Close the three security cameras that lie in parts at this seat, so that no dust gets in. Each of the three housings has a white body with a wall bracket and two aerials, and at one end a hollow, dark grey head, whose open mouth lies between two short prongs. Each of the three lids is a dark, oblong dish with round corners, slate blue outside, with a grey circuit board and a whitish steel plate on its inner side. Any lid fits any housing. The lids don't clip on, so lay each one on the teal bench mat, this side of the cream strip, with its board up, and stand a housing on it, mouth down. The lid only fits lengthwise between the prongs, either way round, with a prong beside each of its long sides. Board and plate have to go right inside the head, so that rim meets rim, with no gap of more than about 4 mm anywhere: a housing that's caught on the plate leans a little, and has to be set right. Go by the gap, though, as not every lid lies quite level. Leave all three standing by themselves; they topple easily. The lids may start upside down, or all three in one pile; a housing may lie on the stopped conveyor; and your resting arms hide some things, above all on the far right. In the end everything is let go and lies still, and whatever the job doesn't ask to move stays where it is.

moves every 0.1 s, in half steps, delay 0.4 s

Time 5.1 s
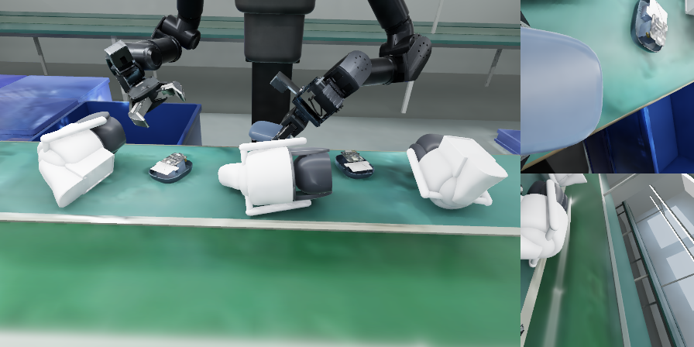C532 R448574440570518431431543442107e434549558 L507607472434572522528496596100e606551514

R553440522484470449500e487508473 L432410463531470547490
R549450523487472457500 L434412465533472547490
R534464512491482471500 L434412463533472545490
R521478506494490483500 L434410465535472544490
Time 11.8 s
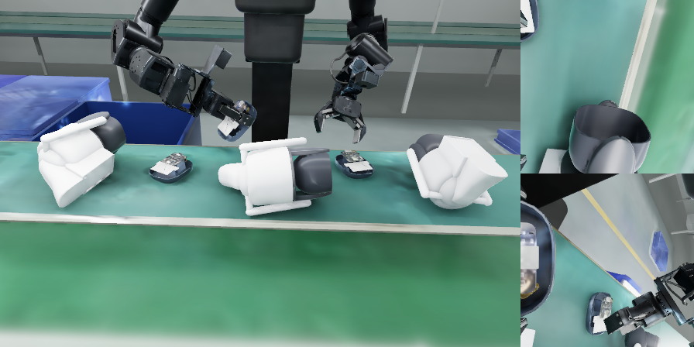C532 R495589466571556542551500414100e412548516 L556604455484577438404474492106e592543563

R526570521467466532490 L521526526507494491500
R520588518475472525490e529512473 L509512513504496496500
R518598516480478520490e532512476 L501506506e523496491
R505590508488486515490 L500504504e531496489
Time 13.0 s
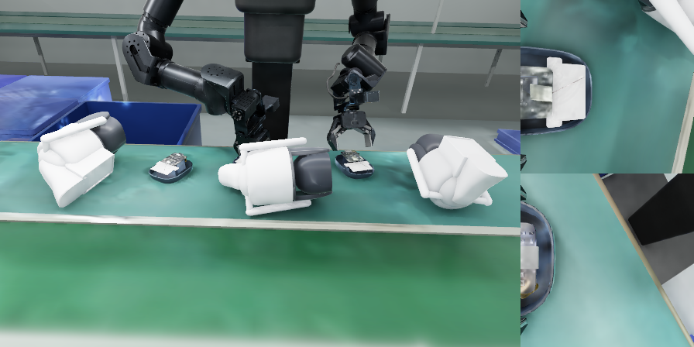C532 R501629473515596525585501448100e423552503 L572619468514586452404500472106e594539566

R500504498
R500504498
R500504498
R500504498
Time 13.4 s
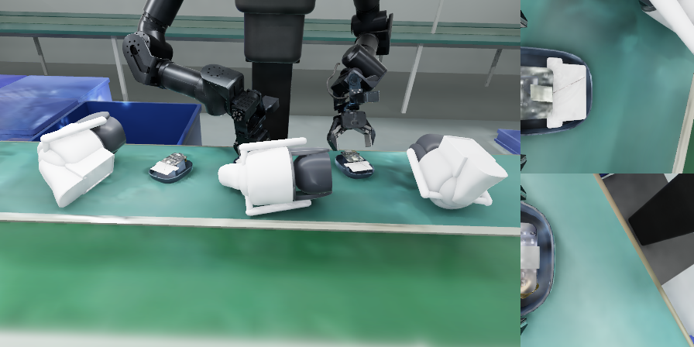C532 R501629473515596525585501448100e423552503 L572619468514586452404500473106e596539566

R500504498
R500504498
R500504498
R500504496
R500504498
R500504498
R500504498498500500514 L502506496
R500504498498500500507 L501510492
R500498496500500500505 L502520486
R500492496 L502530482
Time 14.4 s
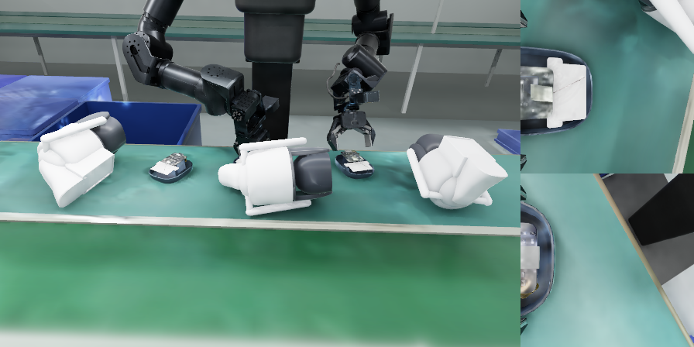C532 R501629473515596525585501448100e423552503 L572619468514586452404500473106e596539565

R495472490 L504532479
R494454485 L504528481498500500500
R493430469497506494460 L502524484
R492414461497510490460 L501522488
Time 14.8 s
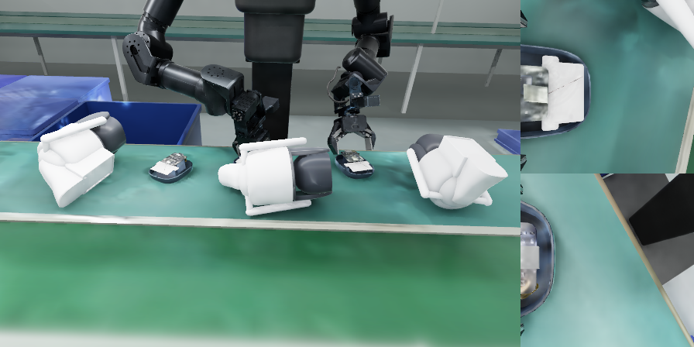C532 R501630473514596525585501448106e423552503 L573622467514587452404500473106e596541563

R490402443496518480460 L501514490e509506487
R494396430497526472462 L501506494e511502489
R491398415496534466475 L502502498500500500473
R492402408496538460487 L500502498500500500473
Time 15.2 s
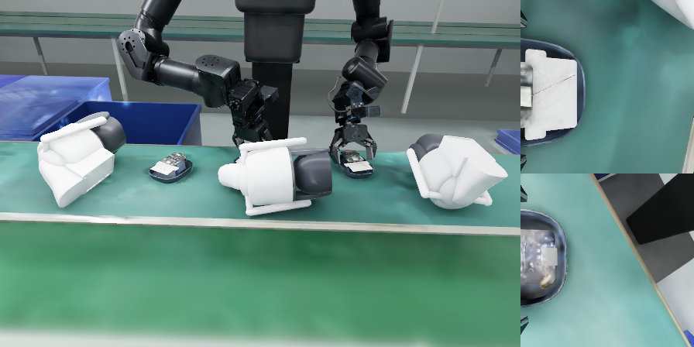C532 R500619470517595525584499446088e420550503 L574628463514586451404500472106e595544560

R485414403496542460500 L500500500500500500479
R487424401495544458500 L500500500500500500484
R488440409498540460500 L500500500500500500484
R487456417498538464500 L500500500500500500484
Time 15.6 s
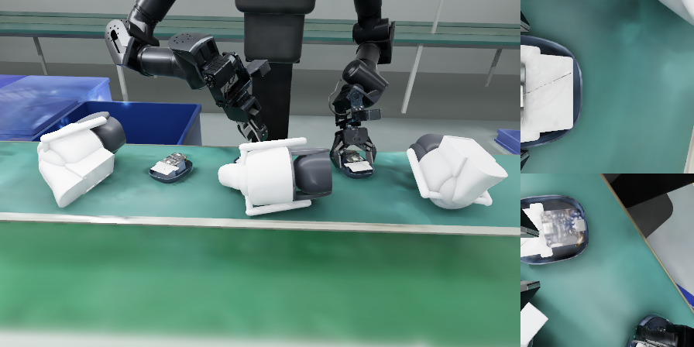C532 R500598456542589518569481431042e413546503 L574629462514586451404499472099e596544558

R492474443499526476500
R495486468500514486500
R498492486499506494500
R497498494
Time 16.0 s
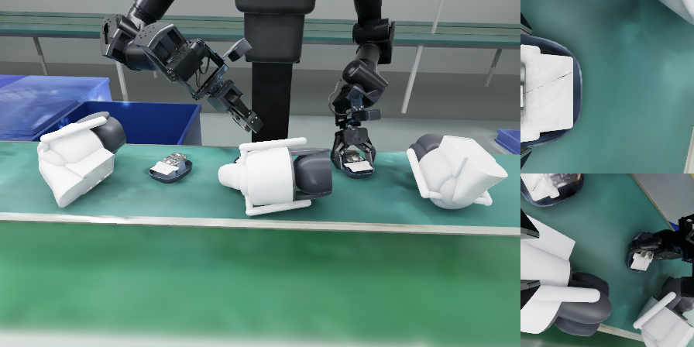C532 R499583436570572499537463415041e410545506 L574629462514586451404499472096e596544558

hold
hold
R506504499 L500496500
R512508499 L500492500
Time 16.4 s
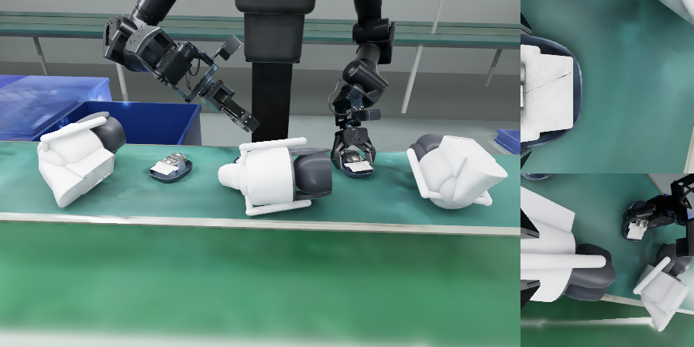C532 R498580430576565492526460412041e411546508 L574629462514586451404499472096e596544558

R524518497 L500484496500512500490
R534526494 L499478494500522500490
R536526496 L501476488498536500490
R532524497498500498500 L496478486498548500490
R526520497 L500486484500554498490
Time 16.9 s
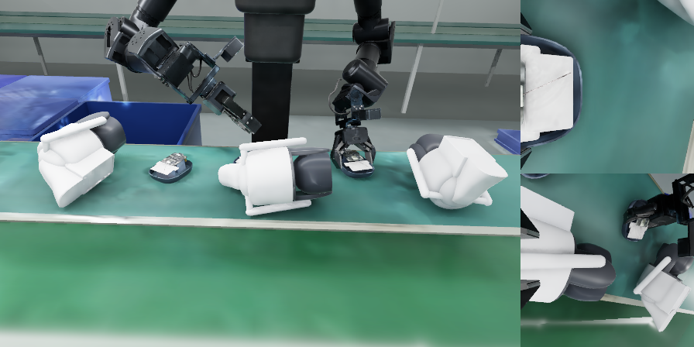C532 R499581430575565492525460412041e412546507 L574628462513586451403499474096e598544558

R522518500 L498492480500558498490
R516510498 L498500480498558498490
R510506499 L500508482498556498490
R506502499500500500460 L501516488500544498490
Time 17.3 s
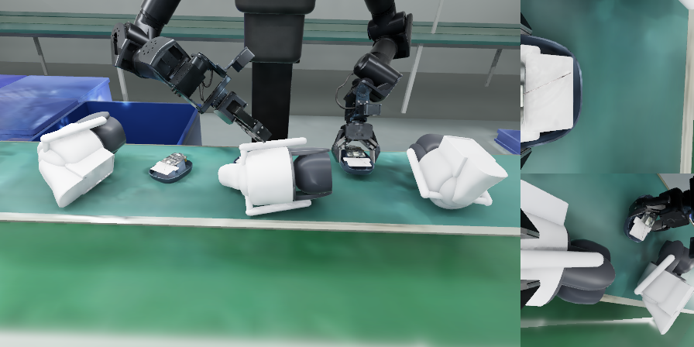C532 R505586429576565491525459412041e416549506 L573624460497586450400498502096e610539552

R502500500500498500460 L501518488500534498490
R502498498500498500473 L497518494500520498490
R500500500500500500481 L500516496500508498490
R500500500500500500480 L496510500
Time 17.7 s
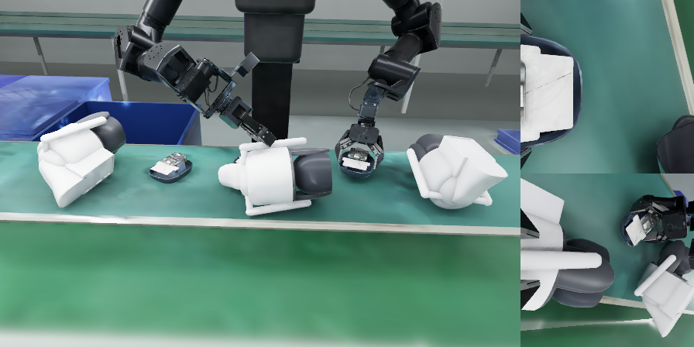C532 R508589429576565491525459412034e418550505 L572625457478586454409499542096e623533540

R500500500500500500480 L498506498
hold
hold
hold
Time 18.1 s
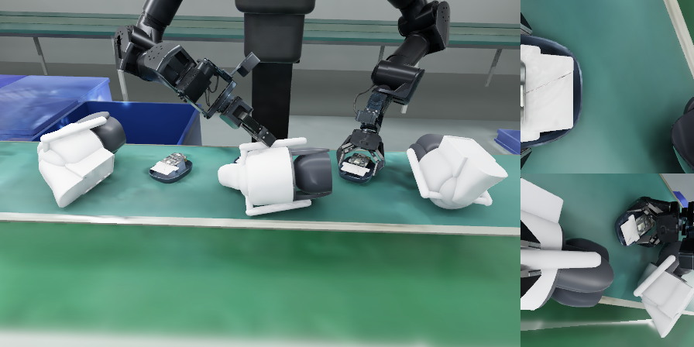C532 R508589429576565492525459412021e418550505 L572629456473586457415500553096e626532535

hold
R500496500 L500498500500500500514
R500494500 L500498500500500500511
R500484500 L502496502500500500510
R500472500 L504492504
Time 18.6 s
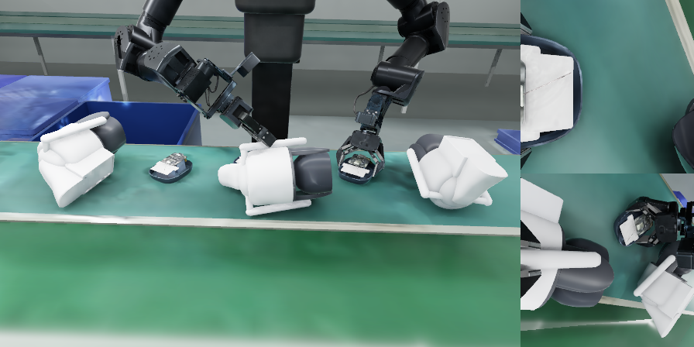C532 R508589429576565492525459412021e418550505 L571629456473586457415500553096e626533535

R500462498492494501490 L509476513
R498456496486490502490 L514462521
R493458495479486506490 L520442522500506498493
R492462497475480509490 L524426521500510498493
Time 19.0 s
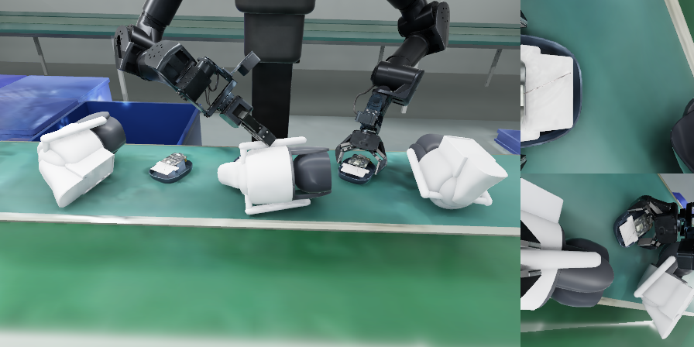C532 R508588429575565492526460412021e418550505 L571629456473586457415499553106e626532535

R490470501469474509490 L529416507495522494495
R488476503463470512490 L530416499495532490500
R485480508461468512490 L533428488495542489500
R483482510461468512490 L536442482495548487500
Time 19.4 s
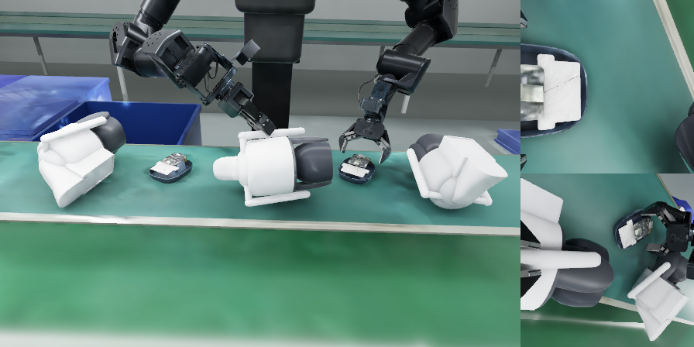C532 R507581430574567492534453419021e415548503 L574619459471586458416499555104e632523535

R479486514463468514490 L540460480494550485500
R480486518463468514490 L540470478494550485500
R478486520461468512490 L542474475495550487500
R477488525461468512490 L541476473493552487500
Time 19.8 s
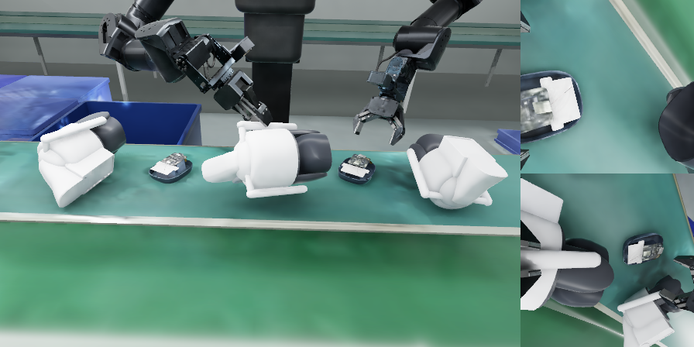C532 R504578432569571490555439443021e410543501 L580603457466586462433507574100e640505531

R475490529463468512490 L543476473493550487500
R473490531463468512490 L541476473493550487500
R471490531463468514490 L543476471492550485500
R469492534463470514490 L543476471492550485500
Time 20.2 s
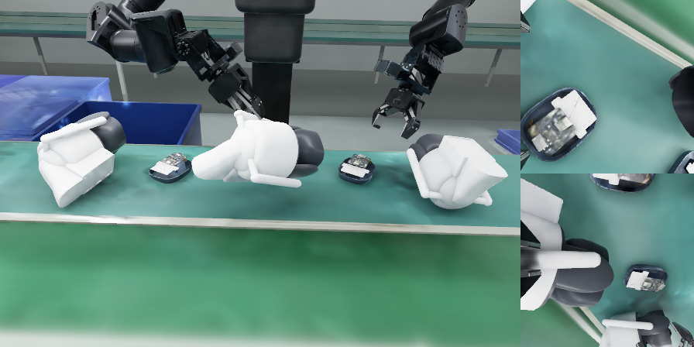C532 R500576436565575486571434476021e403537501 L587596453462588472468516593100e642498529

R470492537463468512490 L543474469493550487500
R469494544463468512490 L543474467493550487500
R469494546463468514490 L542472465491550487500
R467494550465468514490 L542472465491550487500
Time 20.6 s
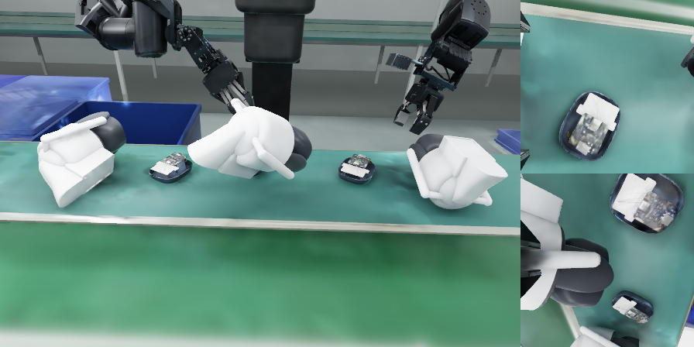C532 R494576443561577480579440512021e397531504 L595591448462591483508522597100e643496526

R467496550465468514490 L542474463493550487500
R467498552463470514490e463420544 L542474463493552487500
R468500558465468514490e464400536 L542478465492552485500
R469504568469468513490 L540482463491550487500
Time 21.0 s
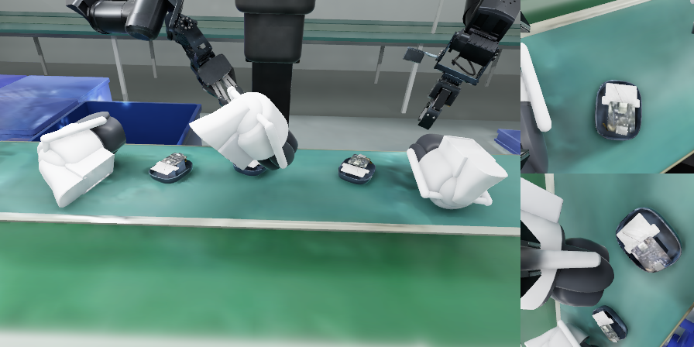C532 R488575451559576473578456545021e389521510 L603586443465593492546524585100e643494518

R471510564473472513490 L538490464491550487500
R477518563479474512490 L540496465493550487500
R483522550485480510490 L538502466493552487500
R488522538489486505490 L537506466493552487500
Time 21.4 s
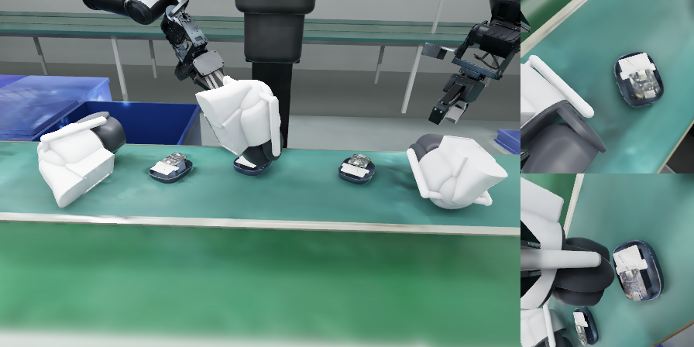C532 R481575460558573464568481571020e382504517 L612582438473596500578522559100e642491505

R494522523492492501490 L529508471495546489500
R497522512 L525508475495540490500
R502514504 L516506482497528494500
R504506500 L505504489498516498500
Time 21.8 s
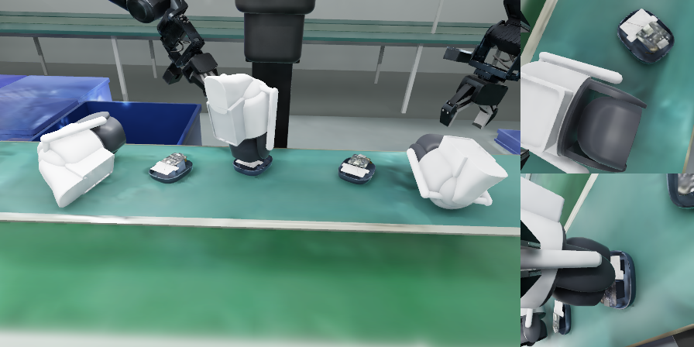C532 R476578469558572462555499583021e379489516 L621582431483599502596516524100e639487492

L500502496498506500500
R504498498 L496500498
R504496498
R504496498
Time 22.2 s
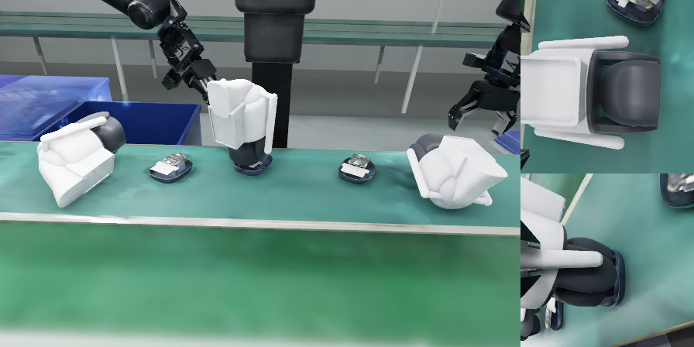C532 R475582472559572462553501585021e379490517 L626584427490599503599510498100e636485485

R504496498
R502496498
R502496498
hold
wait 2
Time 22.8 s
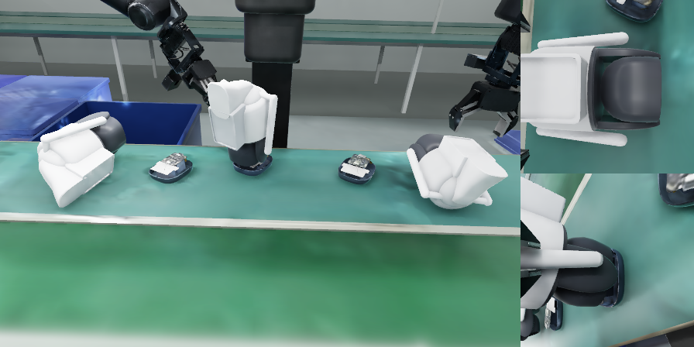C532 R475582472559571462553501584021e379491517 L627584427490599502599510497100e636485485

hold
R500502500
R500504500498498498490
R502506500496498496490
R500512502497500494490
R500516504499502494490
R498520504500502496490
R500518504
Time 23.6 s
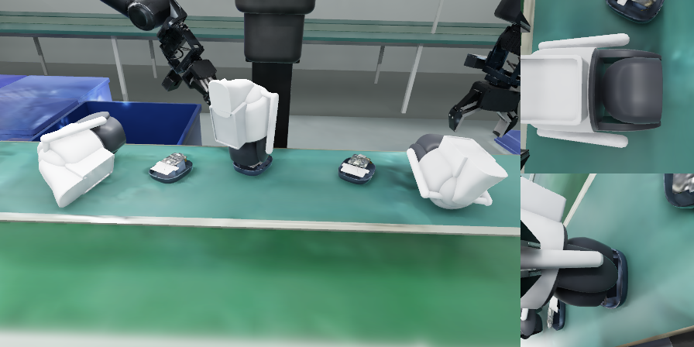C532 R476582471560570461553503585021e379491518 L626584427490599502599510497100e636485485

R500516502
R500512502
R500508504
R503506508
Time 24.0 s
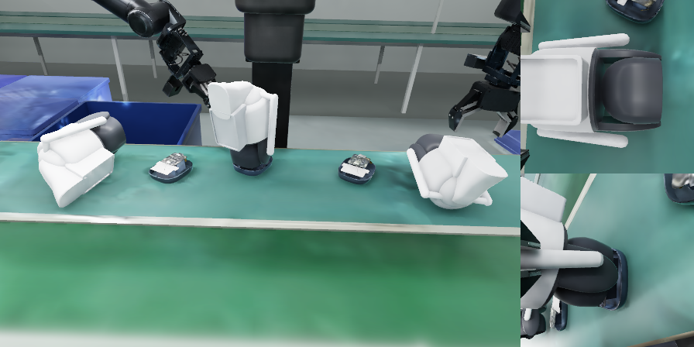C532 R476584471562567460553502585021e379493519 L626584427490599502599510497100e636485485

R503504510
R505502511
R507502513498500500490
R508504515494500503490
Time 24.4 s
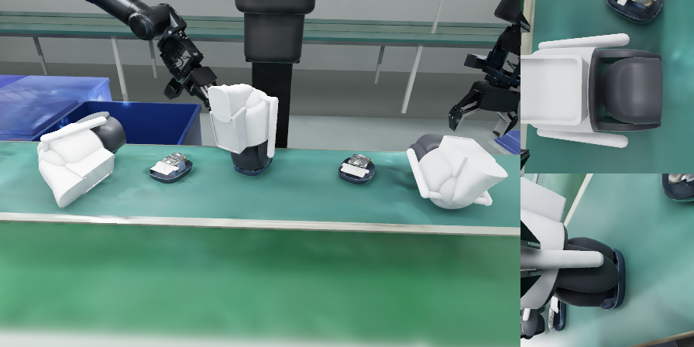C532 R476586471562567459553502585021e380495520 L626584427490599502599510497100e636485485

R510506519492500505490
R512506521492500505490
R512504521492500505490
R512506521491500507490
